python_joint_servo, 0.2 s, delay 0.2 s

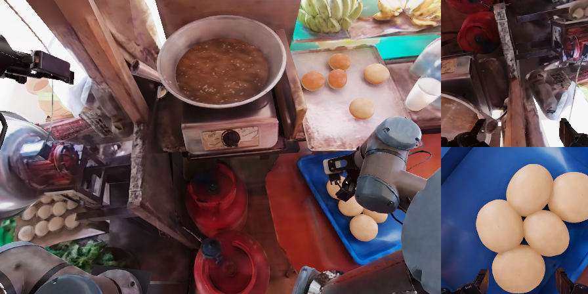R joints 69 -81 141 -150 -90 -85, 383 -313 70, 0 0 -100, -91 43 0, 81. L joints 73 -125 113 -103 -81 -16, 377 372 498, 46 1 -89, -3 100 0, 88. Camera 80 -1 842, 46 10 -88, 11 -99 -5
right.servo_j([1.206, -1.414, 2.465, -2.612, -1.578, -1.490])
right.gripper.move(0.081)
left.servo_j([1.277, -2.189, 1.965, -1.796, -1.422, -0.275])
left.gripper.move(0.088)

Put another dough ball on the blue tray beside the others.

right.servo_j([1.135, -1.704, 2.272, -2.129, -1.578, -1.569])
right.gripper.move(0.087)
